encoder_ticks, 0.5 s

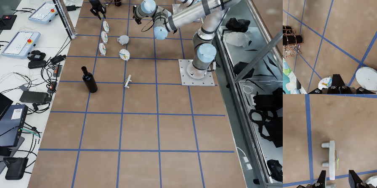R joints 100 -28 23 -72 -86 100, 761 -77 126, -27 3 -96, -96 0 27, 40. L joints -94 -91 -125 -30 52 142, 489 45 230, 30 -63 -71, -31 65 -70, 0. Camera 449 1126 1008, -3 -48 -88, -100 -2 4
3185,1733,2308,1232,1068,3188,40,981,1013,630,1707,2640,3665,0

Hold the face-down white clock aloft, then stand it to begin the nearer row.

3184,1739,2286,1248,1069,3189,40,981,1013,630,1707,2640,3665,0
